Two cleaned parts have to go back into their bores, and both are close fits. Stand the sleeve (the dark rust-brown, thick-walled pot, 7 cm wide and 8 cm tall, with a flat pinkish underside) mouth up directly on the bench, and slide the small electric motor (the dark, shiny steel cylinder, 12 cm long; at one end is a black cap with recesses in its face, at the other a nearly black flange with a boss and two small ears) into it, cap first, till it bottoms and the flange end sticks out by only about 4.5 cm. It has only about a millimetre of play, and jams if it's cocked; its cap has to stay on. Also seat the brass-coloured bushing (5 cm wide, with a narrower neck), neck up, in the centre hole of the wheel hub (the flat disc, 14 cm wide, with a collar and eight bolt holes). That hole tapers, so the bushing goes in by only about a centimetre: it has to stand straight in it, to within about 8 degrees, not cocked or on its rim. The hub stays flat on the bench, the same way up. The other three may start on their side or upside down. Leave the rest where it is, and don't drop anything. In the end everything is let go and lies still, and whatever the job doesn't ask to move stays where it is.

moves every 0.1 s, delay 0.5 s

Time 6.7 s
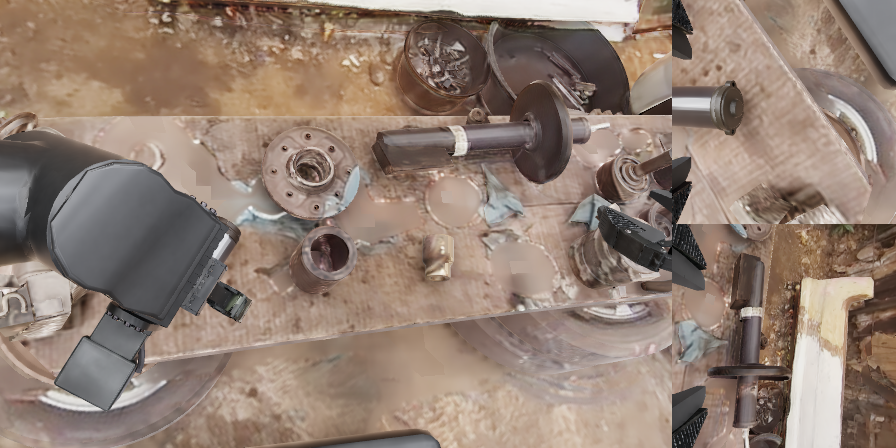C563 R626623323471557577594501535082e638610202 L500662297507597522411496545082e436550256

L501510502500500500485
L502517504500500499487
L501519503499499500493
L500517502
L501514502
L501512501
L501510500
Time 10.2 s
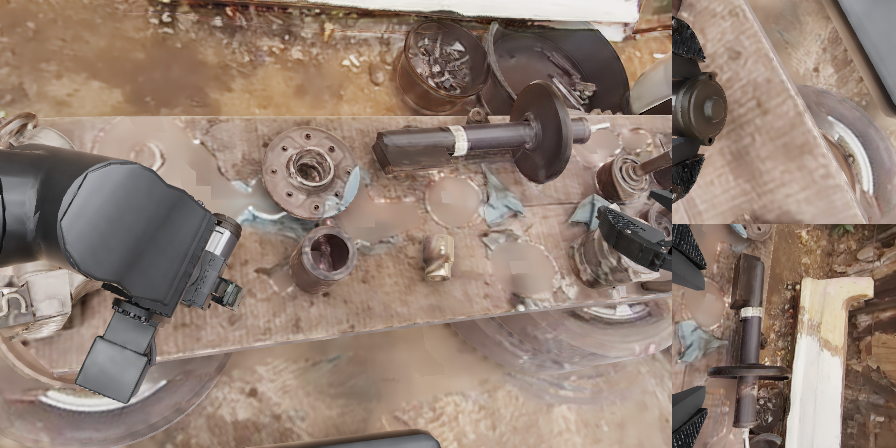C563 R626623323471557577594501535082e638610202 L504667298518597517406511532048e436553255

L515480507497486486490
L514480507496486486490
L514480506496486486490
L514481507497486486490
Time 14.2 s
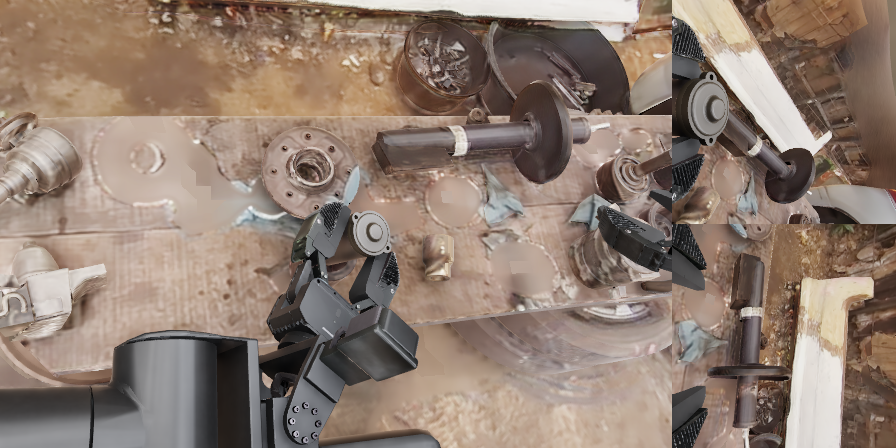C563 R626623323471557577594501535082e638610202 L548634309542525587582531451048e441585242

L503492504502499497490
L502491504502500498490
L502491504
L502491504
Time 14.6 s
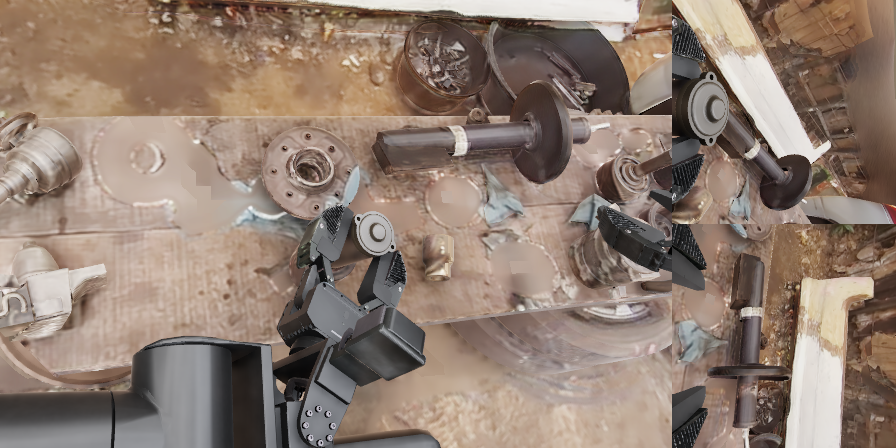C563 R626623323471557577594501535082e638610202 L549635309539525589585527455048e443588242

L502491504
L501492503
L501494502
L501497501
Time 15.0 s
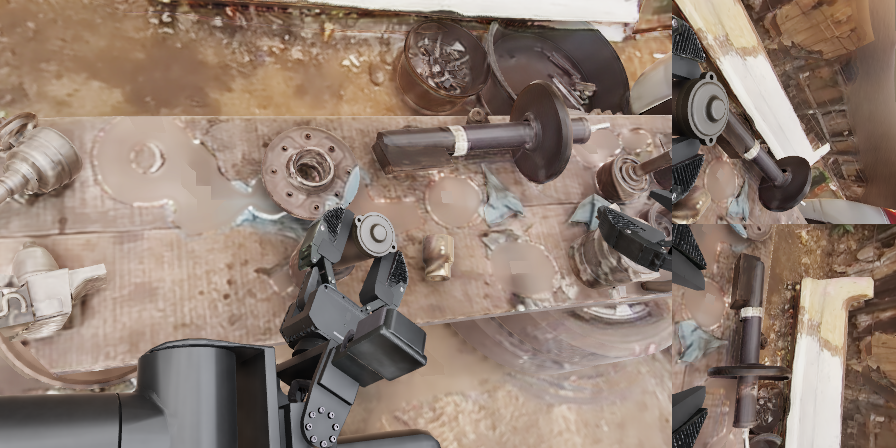C563 R626623323471557577594501535082e638610202 L549635309539524589586526455048e444588242

hold
hold
hold
L499501499
L499503498
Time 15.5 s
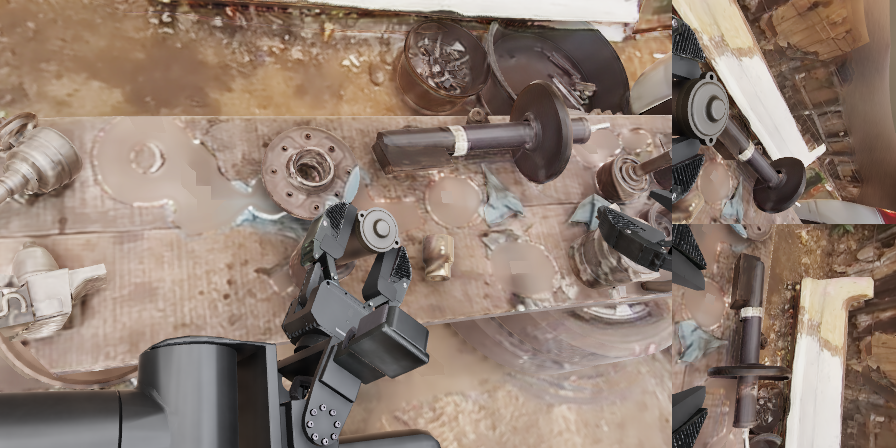C563 R626623323471557577594501535082e638610202 L550633310539523589586526456048e444588242

L498505497501500500490
L498508497
L499509497
L500507498
L502505497
L503504497
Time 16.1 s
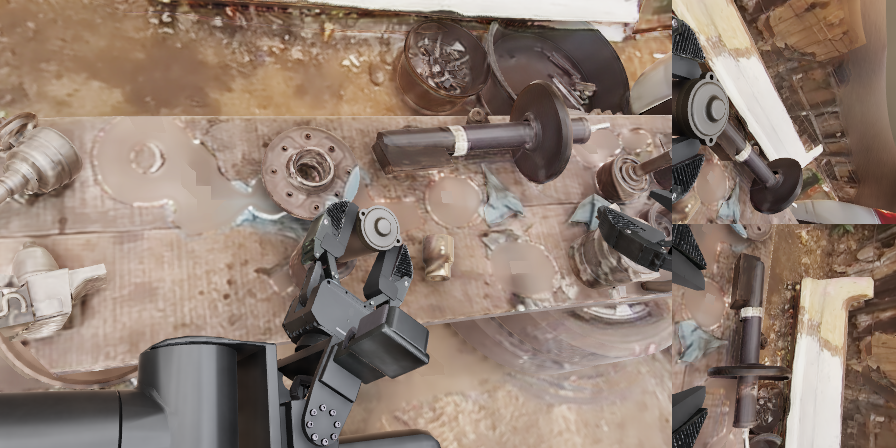C563 R626623323471557577594501535082e638610202 L550633310540521589586526456048e444589242

L503504497
L502505497
L500506497
L499506498498500499490
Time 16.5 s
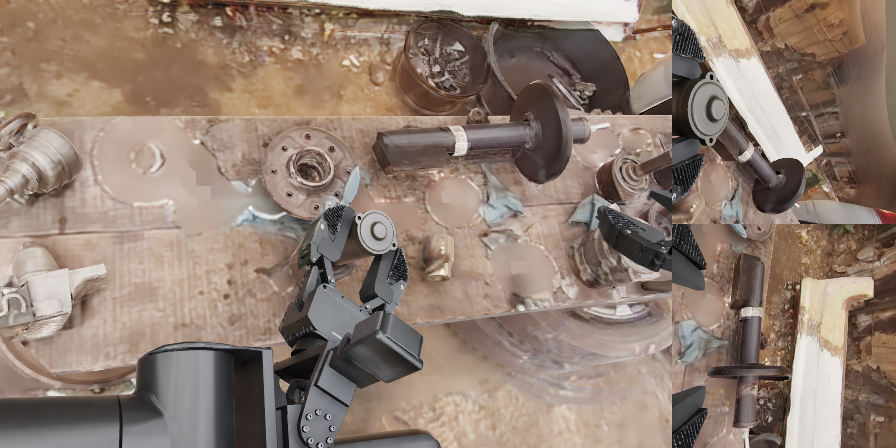C563 R626623323471557577594501535082e638610202 L550635309539521590586526456048e445589242

L497506500497500496490
L495507501496500495490
L495507500497500498490
L495507500497500498490
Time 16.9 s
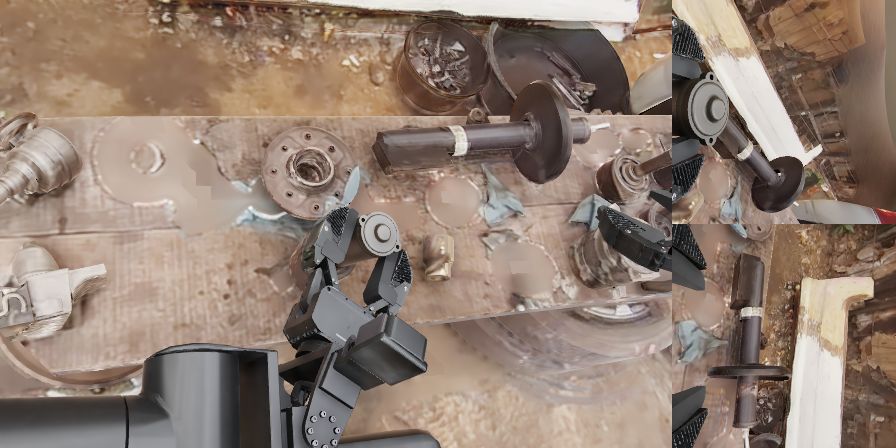C563 R626623323471557577594501535082e638610202 L551635309539521590586526456048e445590242

L494508501496500496490
L494508500496500497490
L494508500496500497490
L493509500496500496490
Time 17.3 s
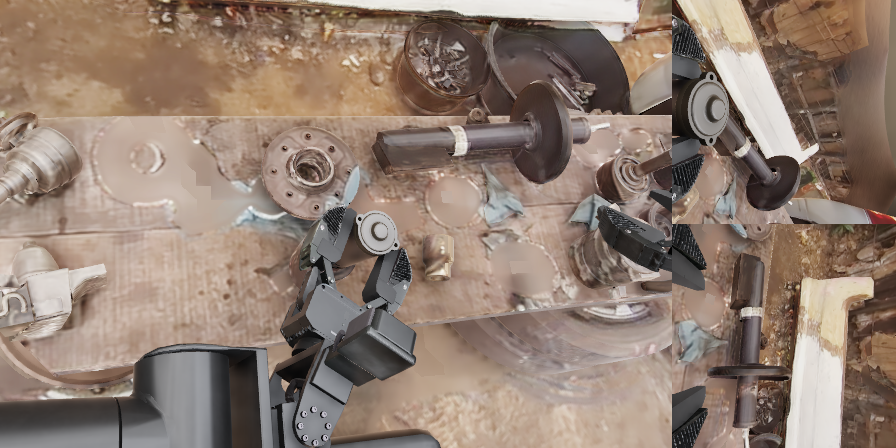C563 R626623323471557577594501535082e638610202 L550635310541520589587519455048e444590241

L494509500497500497490
L495510500496500498490
L494511500496500497490
L495511499497500498490
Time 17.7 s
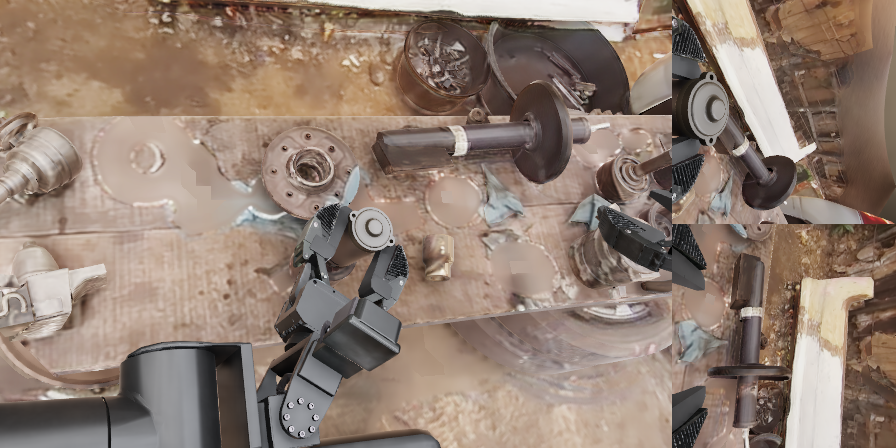C563 R626623323471557577594501535082e638610202 L549635310543521588588511454048e443589239

L496513498
L496514497
L496516497497500502490
L496517496497500502490
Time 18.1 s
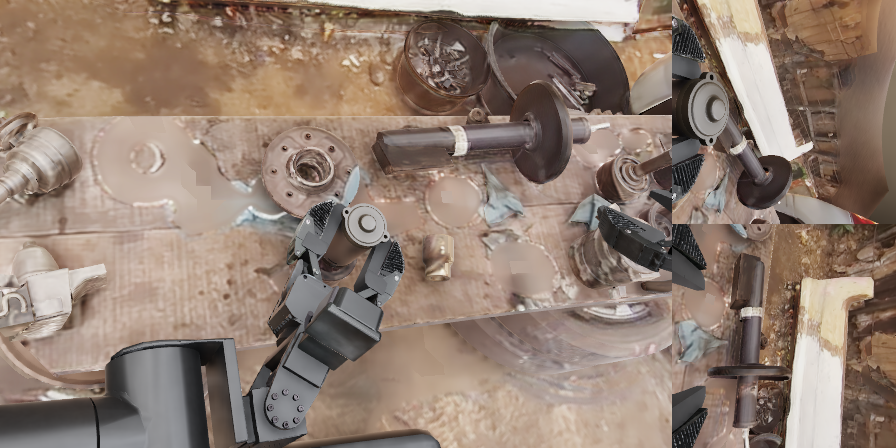C563 R626623323471557577594501535082e638610202 L548635311544520587589505454048e442589238

L496518496497500503490
L500500500500500500490
hold
hold
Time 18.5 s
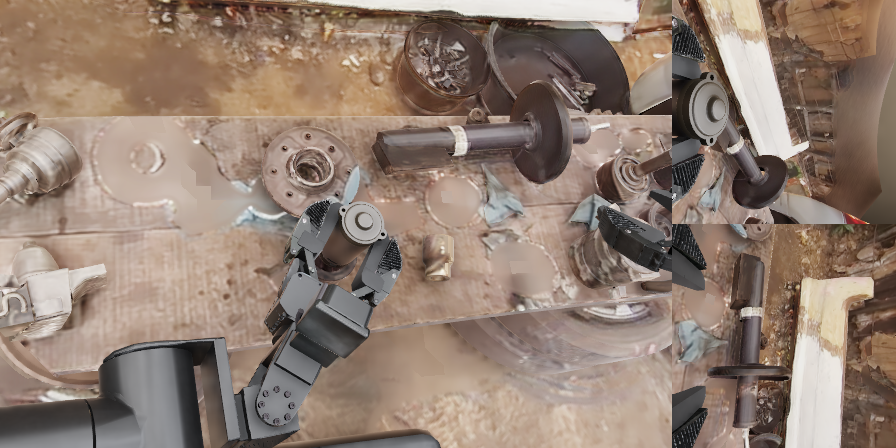C563 R626623323471557577594501535082e638610202 L547635312545519587589503454048e442589238

hold
L500500499
L500498499
L501496498501500505490
L502495498503499508490
L504495496504500509490
L506497495504500510490
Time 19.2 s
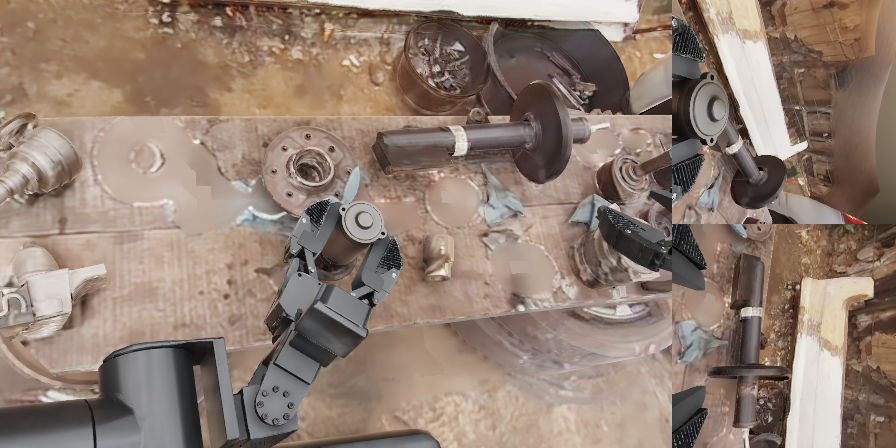C563 R626623323471557577594501535082e638610202 L547635312545519587589503454048e442589238

L506498495503500510490
L505497496502500508490
L504498497502500506490
L503499498501500503490
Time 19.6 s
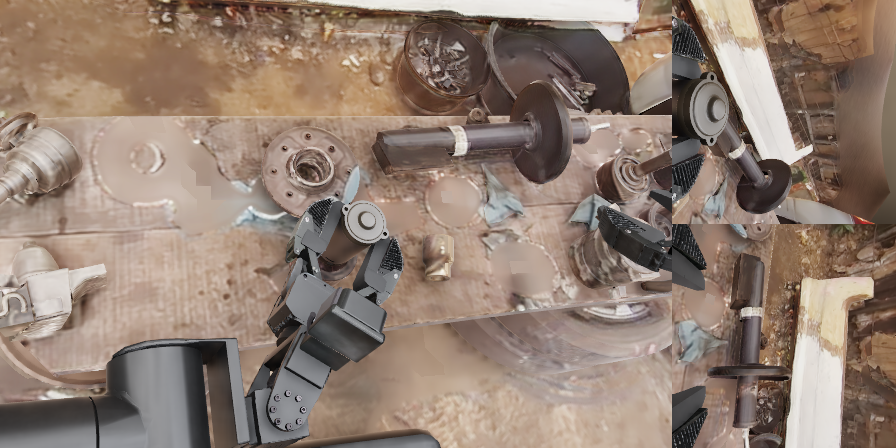C563 R626623323471557577594501535082e638610202 L548634311541520589588515456048e443589240

L502500498
hold
hold
hold
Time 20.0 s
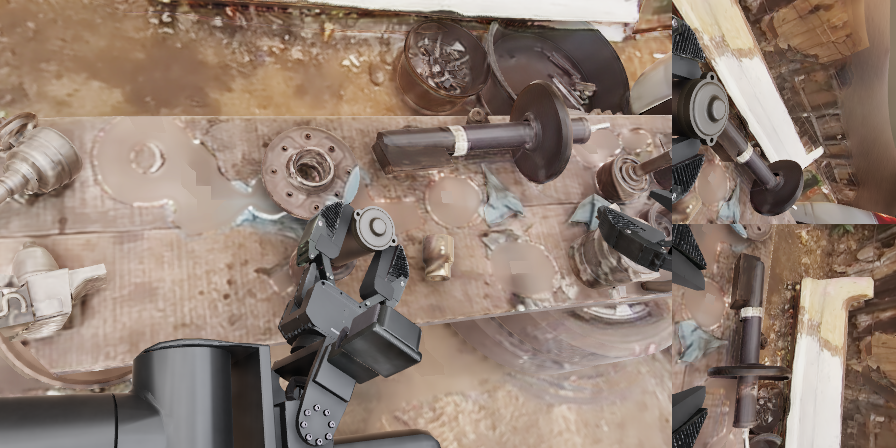C563 R626623323471557577594501535082e638610202 L549633310538522590586526457048e444589242

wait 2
L500502499502501499490
L499504498504501499490
L498507497503501499490
L499508497
L500507499
L501505499
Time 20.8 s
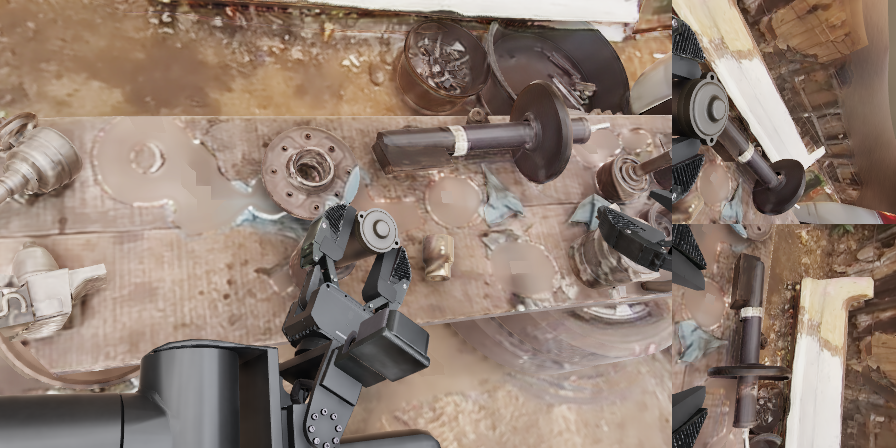C563 R626623323471557577594501535082e638610202 L549633309539519590586526457048e444589242

L502503498
L503502497
L503503498
L503503498
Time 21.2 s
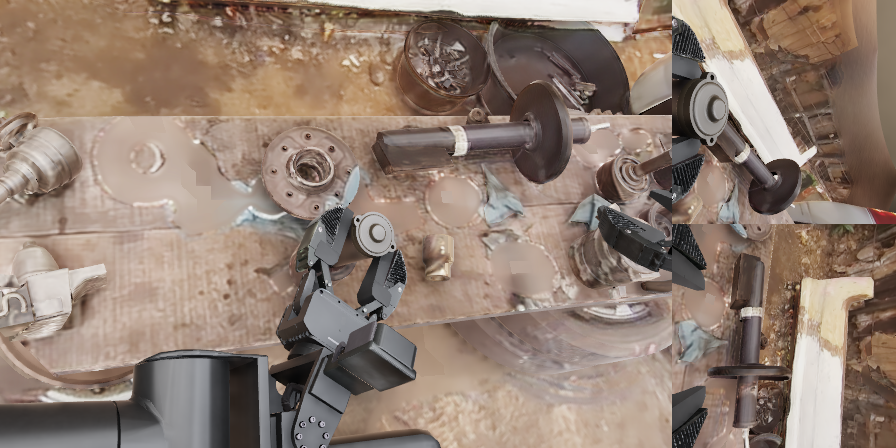C563 R626623323471557577594501535082e638610202 L549635309540517590586527457048e445590241

L501504498499500499490
L500505499
L498505500497500497490
L496504501496500494490
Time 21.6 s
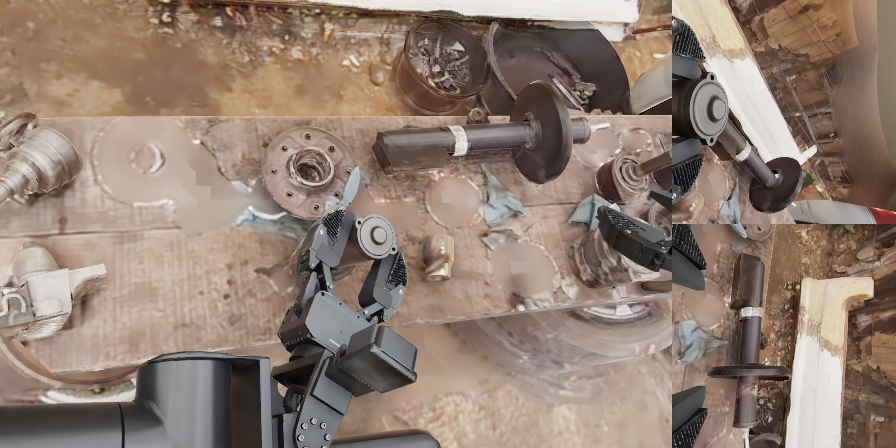C563 R626623323471557577594501535082e638610202 L550635309540517590586527457048e445591241

L496503501497500496490
L496503501497500496490
L495502502497500495490
L495503502498500496490
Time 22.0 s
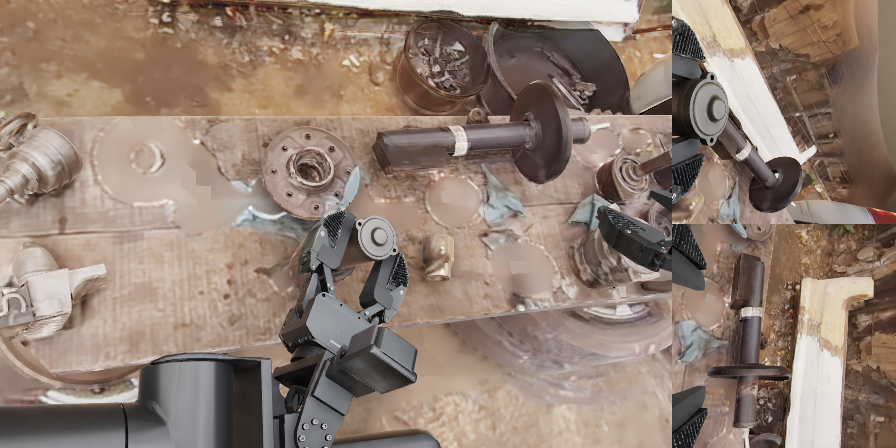C563 R626623323471557577594501535082e638610202 L550636309541518590587523456048e445591241

L495503502497500496490
L495503503497499495490
L495503502498499496490
L495505502498500496490
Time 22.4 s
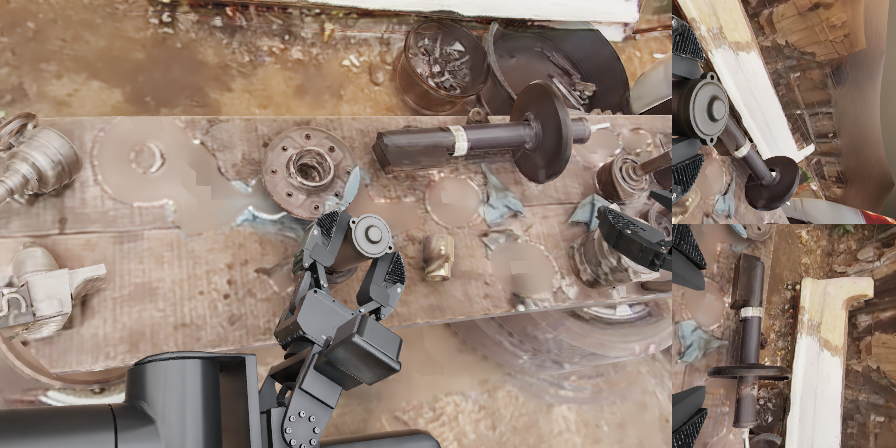C563 R626623323471557577594501535082e638610202 L549637309542518589588515455048e444590239

L495505502497500495490
L496504502497500497490
L497503501
L498504500
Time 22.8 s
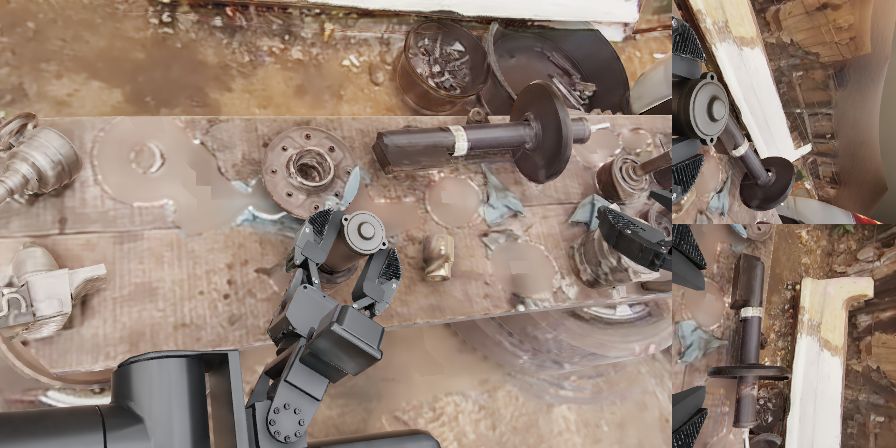C563 R626623323471557577594501535082e638610202 L547638310543518588589509455048e443590238

L498505500
L498506499
L498505499
L498505498
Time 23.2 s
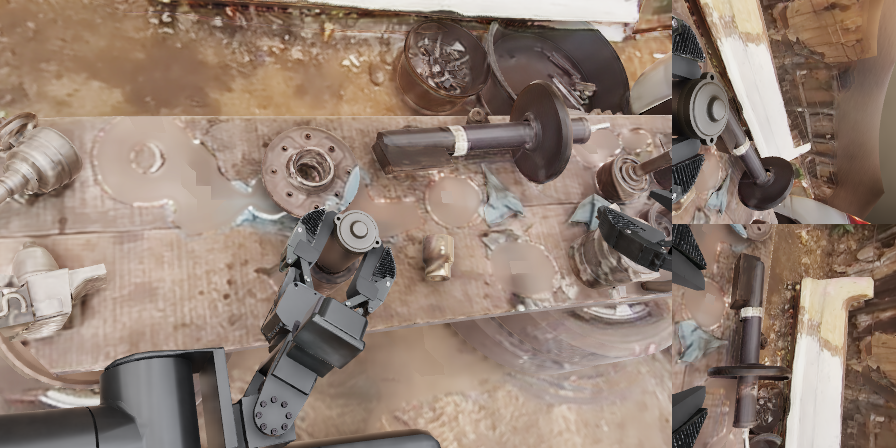C563 R626623323471557577594501535082e638610202 L547639310544519588589504455048e443590237

L498505498
L498506497
L497507497
L497507497
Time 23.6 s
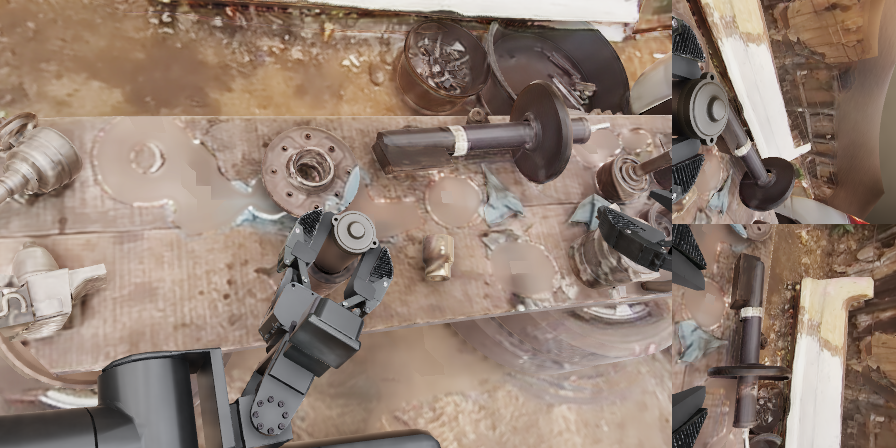C563 R626623323471557577594501535082e638610202 L546640310544518588589504455048e443591237

L497509497
L497510497
L497512497
L497515497
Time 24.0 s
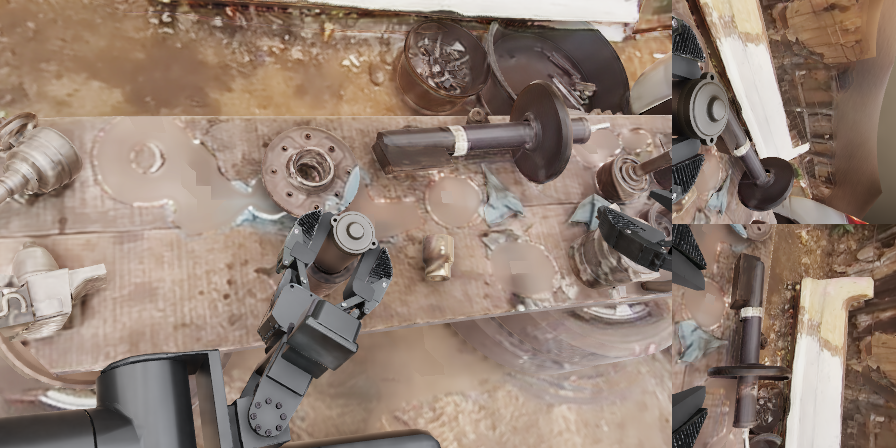C563 R626623323471557577594501535082e638610202 L546640310544518588589504455048e443591237

L497517497
L497518496
L497520496497500502490
L499510498
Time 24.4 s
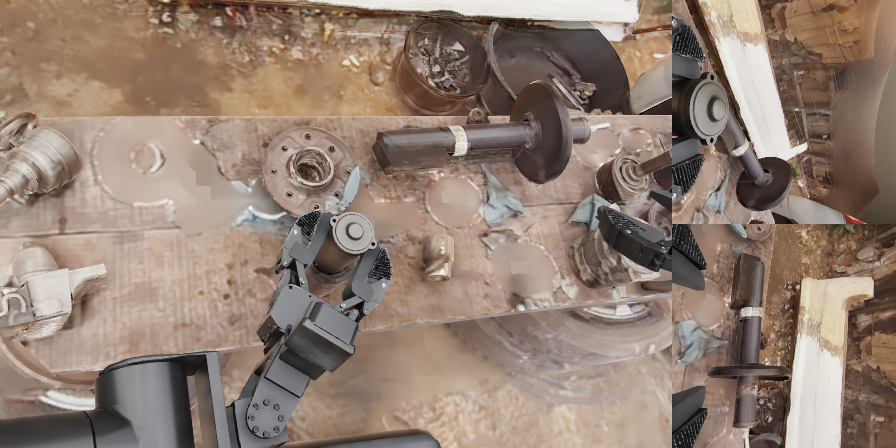C563 R626623323471557577594501535082e638610202 L546640310544516588589504455048e444591237

L500507499
L500507499
L500508499
L500508498
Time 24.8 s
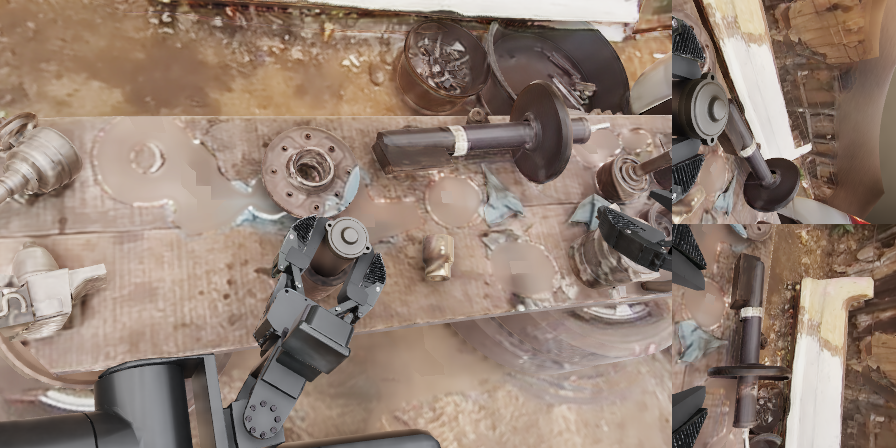C563 R626623323471557577594501535082e638610202 L545645310544519588589504455048e445592236

L500508498
L500508499
L500509499
L500508499
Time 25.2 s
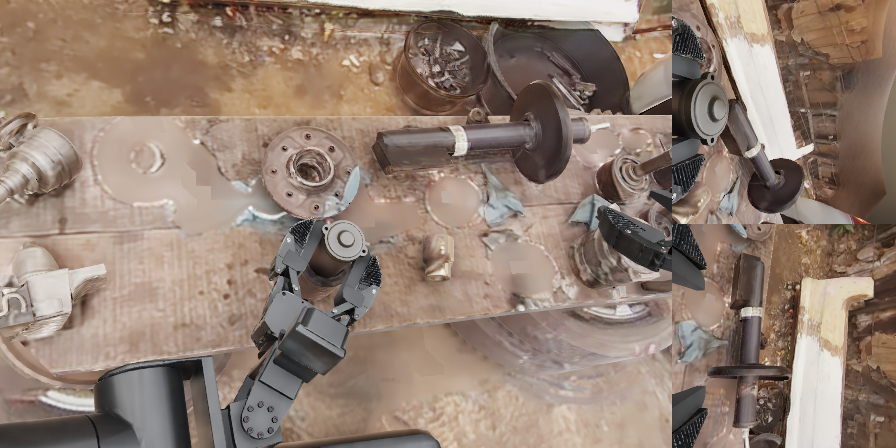C563 R626623323471557577594501535082e638610202 L545647310544518588589504455048e445593236

L500508498
L500508498
L500509499
L500508499
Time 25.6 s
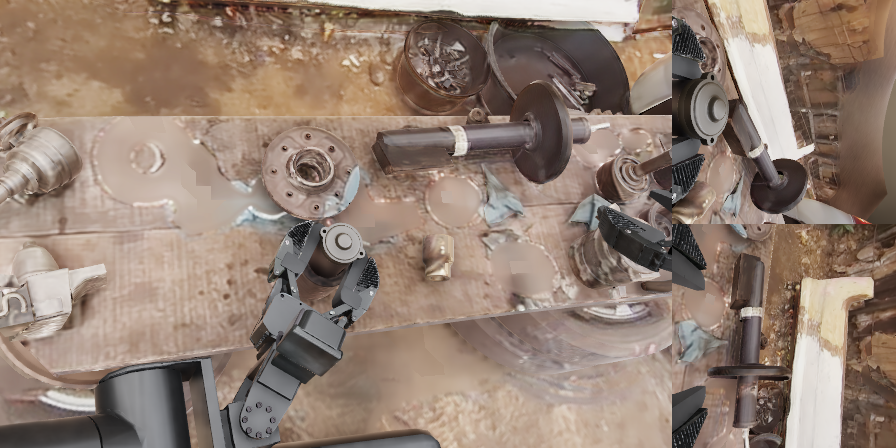C563 R626623323471557577594501535082e638610202 L545649310544518588589504455048e446594236

L499508499
L499508499
L499508499
L500507499
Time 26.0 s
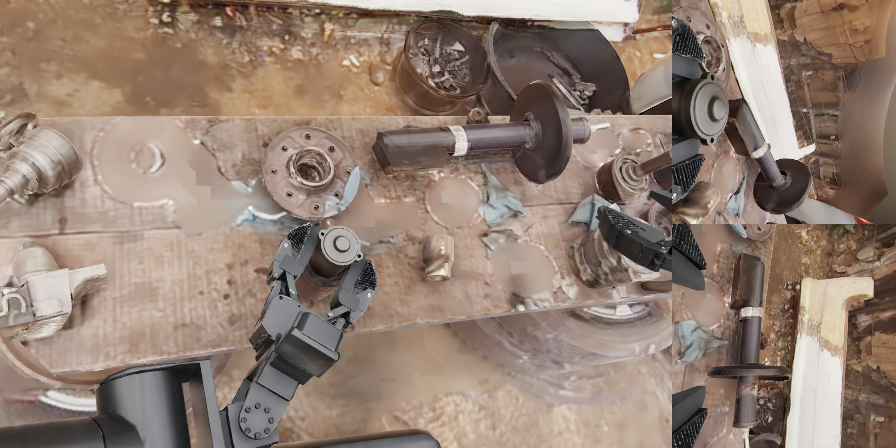C563 R626623323471557577594501535082e638610202 L545651310544518588589504455048e447595236

L500507499
L500505499
L499504499
L499504499
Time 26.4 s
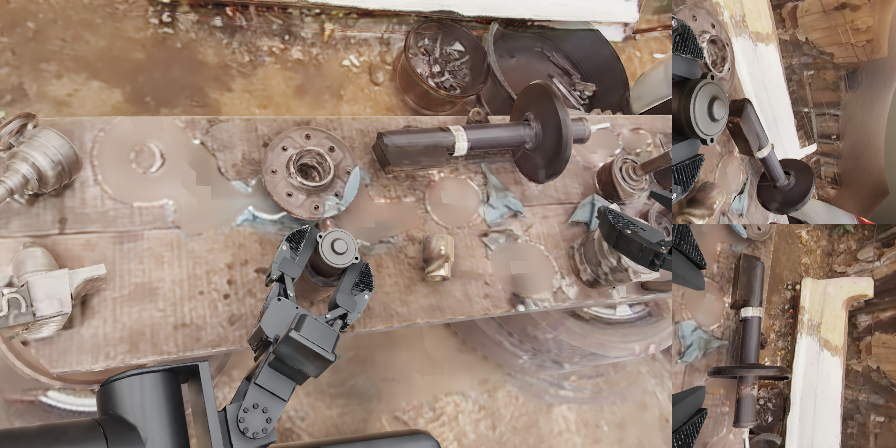C563 R626623323471557577594501535082e638610202 L545653310544518588589504455048e448596236

L499504499
L499504499
L499504499
L499503499
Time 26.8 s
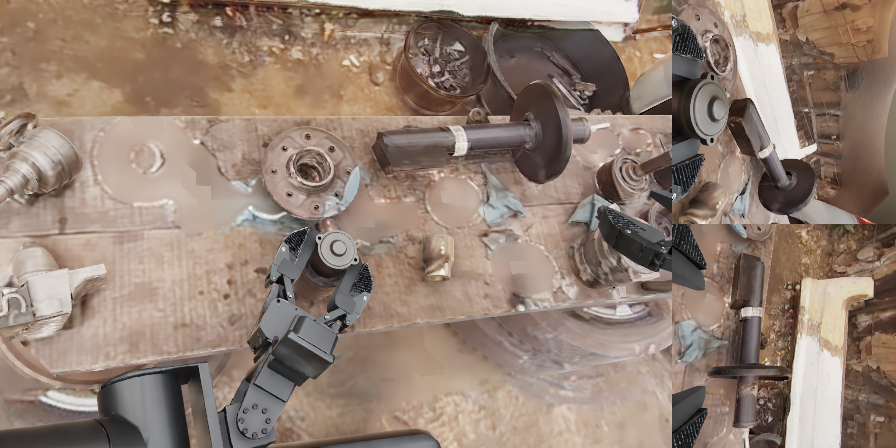C563 R626623323471557577594501535082e638610202 L545654310544518588589504455048e449597236

L499503499
L499503499
L499503499500500501520
L499502499500500500520
L498499496500500500517
L496496492500500500509
L492491485
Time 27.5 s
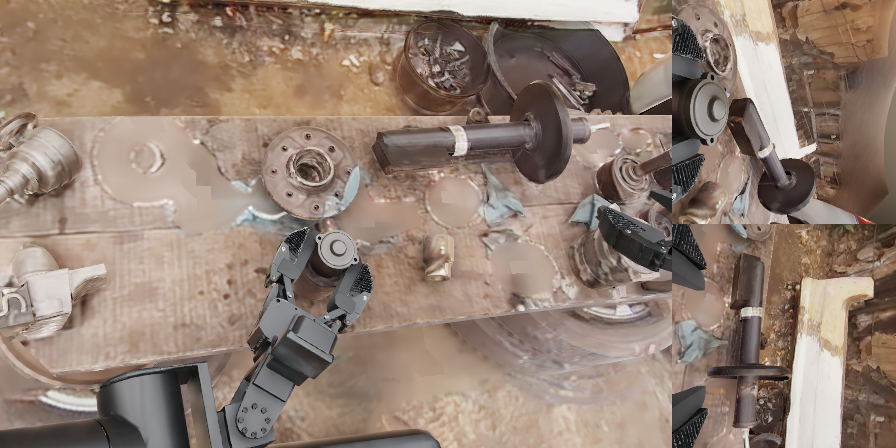C563 R626623323471557577594501535082e638610202 L545654310544518588589504455049e449597236

L489488479
L486481474
L484476471
L486476474
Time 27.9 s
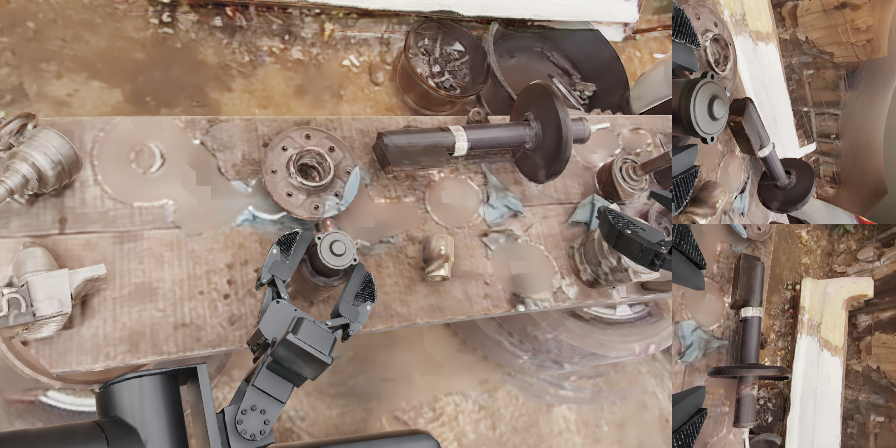C563 R626623323471557577594501535082e638610202 L545653309544518588589504454066e447596235

L489477478
L492482485
L494487491
L496494496
